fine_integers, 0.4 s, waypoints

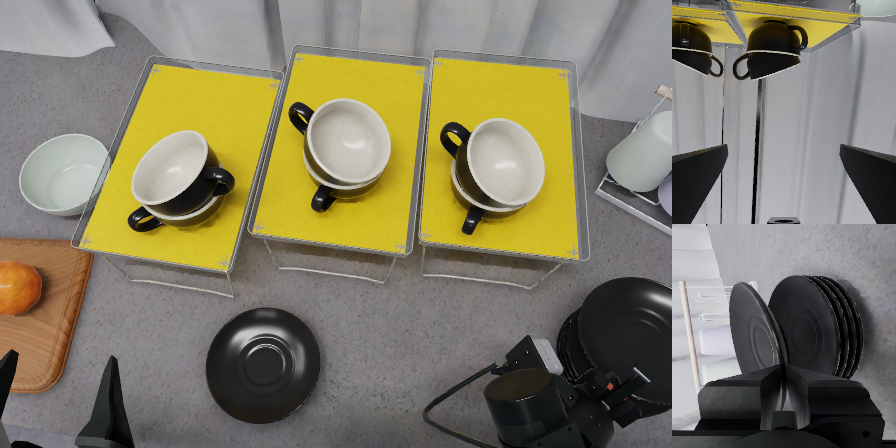R 245 -311 122, 54 -66 -52, -34 39 -85, 5. L 241 234 289, 99 -10 -13, 9 99 -7, 90. Camera 149 -9 752, 43 1 -90, -2 -100 -2
24500,-31061,12186,-8543,23435,-13228,466,24085,23380,28942,249,17031,-1311,8960

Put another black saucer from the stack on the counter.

22812,-26410,14735,-14988,22720,-10093,0,24085,23382,28950,249,17028,-1309,8960
